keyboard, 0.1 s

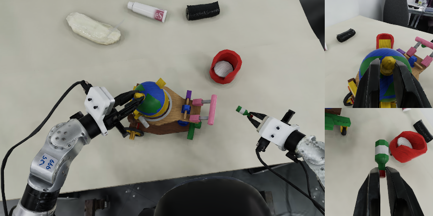R 234 576 207, -55 48 68, 47 -50 73, 8. L -54 470 216, 76 13 63, 64 -2 -77, 14. Camera 686, 0 93 37, 100 0 0

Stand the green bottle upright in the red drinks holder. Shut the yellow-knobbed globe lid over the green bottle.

R> a6 r7 w7 i2 q3 l2 x8 L> a3 s3 i2 l2 x14
